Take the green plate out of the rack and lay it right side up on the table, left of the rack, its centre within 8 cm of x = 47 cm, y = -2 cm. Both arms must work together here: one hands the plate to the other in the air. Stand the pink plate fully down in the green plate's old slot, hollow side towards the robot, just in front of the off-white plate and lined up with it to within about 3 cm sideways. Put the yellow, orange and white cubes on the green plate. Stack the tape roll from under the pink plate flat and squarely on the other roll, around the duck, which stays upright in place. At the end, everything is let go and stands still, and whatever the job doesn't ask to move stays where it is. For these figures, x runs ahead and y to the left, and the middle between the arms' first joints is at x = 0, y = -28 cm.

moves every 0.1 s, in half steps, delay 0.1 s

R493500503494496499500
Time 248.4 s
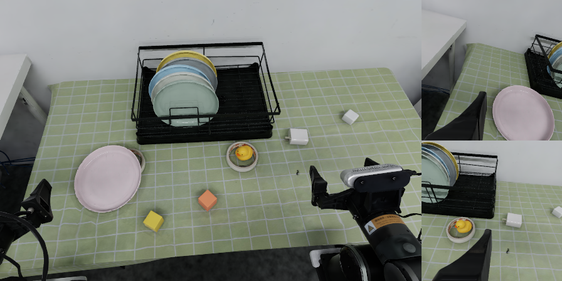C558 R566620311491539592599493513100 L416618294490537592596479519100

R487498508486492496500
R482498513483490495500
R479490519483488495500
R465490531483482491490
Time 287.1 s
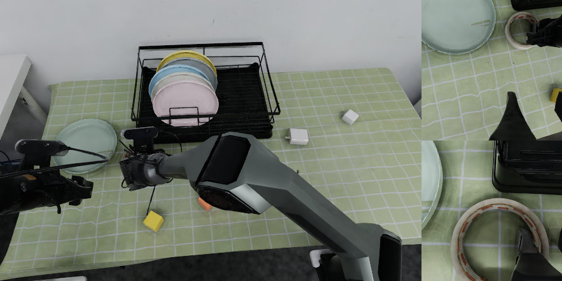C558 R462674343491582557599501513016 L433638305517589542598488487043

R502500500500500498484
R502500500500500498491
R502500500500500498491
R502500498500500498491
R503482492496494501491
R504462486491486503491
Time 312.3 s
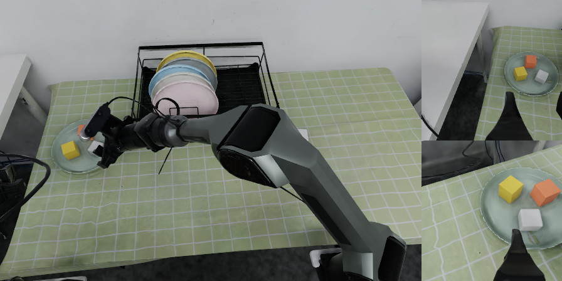C558 R431652340426564523530500595045 L404615302475559576596506527046

R502498502
hold
hold
hold
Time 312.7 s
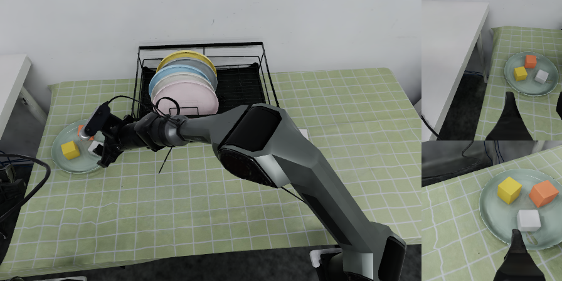C558 R431652340426564523530500595045 L404615302475559576596506527046

hold
hold
hold
hold
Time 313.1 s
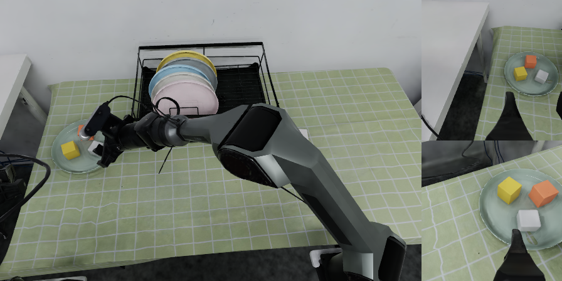C558 R431652340426564523530500595045 L404615302475559576596506527046

hold
hold
hold
hold
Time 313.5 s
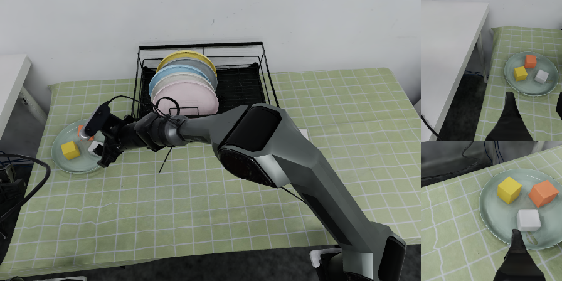C558 R431652340426564523530500595045 L404615302475559576596506527046

hold
hold
hold
hold
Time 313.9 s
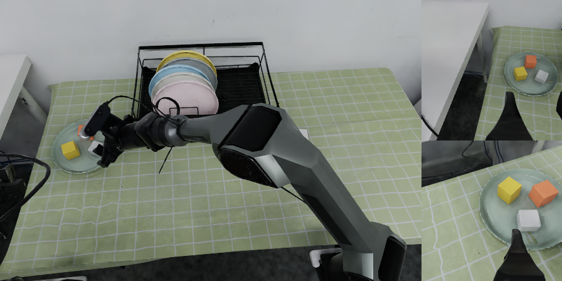C558 R431652340426564523530500595045 L404615302475559576596506527046

done
